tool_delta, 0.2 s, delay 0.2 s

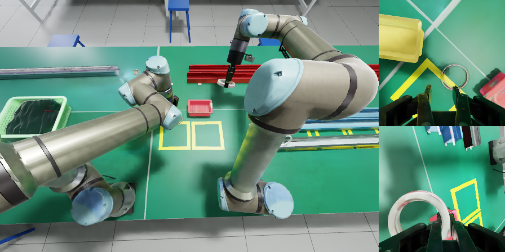R 216 607 499, -15 84 -53, -23 -55 -80, 15. L -100 655 339, 2 100 -9, 72 4 70, 40. Camera 771, 1 93 38, 100 -1 0

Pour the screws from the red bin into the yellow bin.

R500500500500500500485 L481547519485487477500
